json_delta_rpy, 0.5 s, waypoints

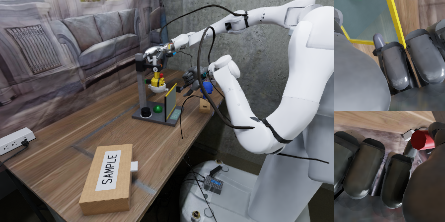R 707 2 253, -13 69 -71, -98 -19 0, 17, tips -40 -147 234, -39 -176 234, -13 -141 136, 7 -140 130, 21 -146 122. L 454 37 165, 64 48 -60, 68 -71 16, 47, tips -65 142 221, -64 200 221, -25 149 130, -6 151 126, 10 156 118. Camera 98 807 546, 44 -74 -51, -86 -51 0

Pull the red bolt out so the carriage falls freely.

{"right": {"position": {"x": 2.6, "y": -14.7, "z": 1.0}, "rotation": {"roll": 0.1, "pitch": 0.0, "yaw": 0.3}, "grip": 0.00}, "left": {"position": {"x": 0.0, "y": -0.1, "z": 0.0}, "grip": 0.53, "thumb": {"thumb_x": 0.0, "thumb_y": 0.1, "thumb_z": 0.0}, "index": {"index_x": 0.2, "index_y": -0.4, "index_z": 0.0}}}
